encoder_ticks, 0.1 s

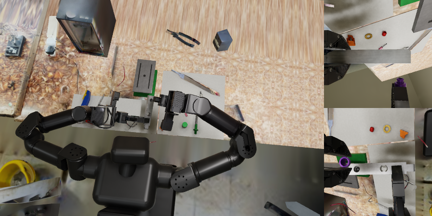R joints -107 -62 78 -127 -5 -20 77, 370 -81 219, 30 37 -88, -2 93 38, 23. L joints -54 72 -60 -142 146 25 21, 279 -25 129, 10 -90 -42, -28 -43 86, 26. Camera -20 -146 1445, 28 3 -96, 13 -99 0
833,1346,2936,607,1989,1818,2920,23,1437,2871,1360,435,3712,2331,2291,26

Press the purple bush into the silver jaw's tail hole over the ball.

839,1346,2937,600,2000,1819,2911,0,1455,2857,1375,447,3698,2340,2285,0
